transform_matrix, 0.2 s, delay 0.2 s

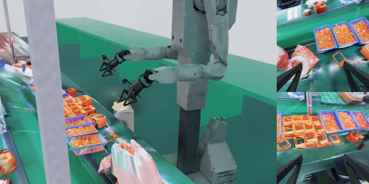R 589 -312 276, 78 -13 -61, -1 -98 19, 89. L 591 283 267, 77 7 -64, -1 -99 -12, 89. Base. Camera 993 1790 897, -29 -89 -34, -95 31 0
right matrix: 0.624 -0.014 0.781 0.589 0.137 -0.982 -0.127 -0.312 0.769 0.187 -0.611 0.276; gripper: 0.089
left matrix: 0.641 -0.014 0.768 0.591 -0.105 -0.992 0.069 0.283 0.761 -0.125 -0.637 0.267; gripper: 0.089
base: 0.000 0.000 0.000

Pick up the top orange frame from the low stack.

left matrix: 0.641 -0.014 0.768 0.590 -0.105 -0.992 0.069 0.283 0.761 -0.125 -0.637 0.267
base: 0.019 -0.004 0.000
